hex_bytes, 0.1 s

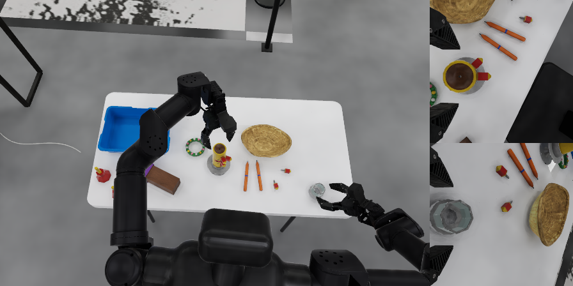R 489 1241 371, -47 71 53, 75 1 66, 83. L 31 1067 521, 11 97 -23, -91 0 -42, 78. Camera 1298, 1 90 44, 100 -1 0

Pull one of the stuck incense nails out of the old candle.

8008008008008008003897FF7FE82A800800800476
